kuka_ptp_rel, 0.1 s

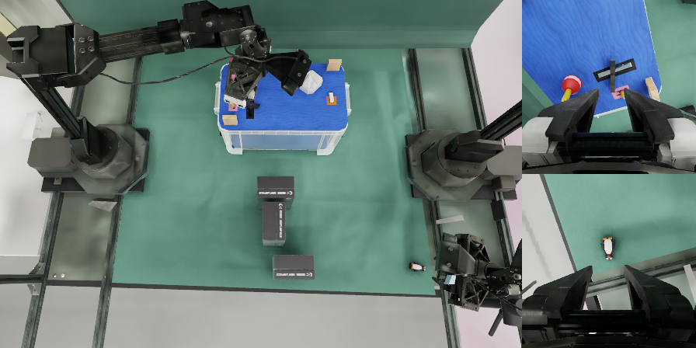R joints 84 -3 37 -19 59 109, -277 -378 74, 6 27 -96, 97 -26 -1, 40. L joints 13 11 -10 0 89 34, 96 67 227, 0 0 -100, -94 34 0, 30. Camera -302 24 873, 30 2 -95, 2 -100 -1

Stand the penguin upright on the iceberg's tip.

R: GRIP(39.7)
L: GRIP(29.8)
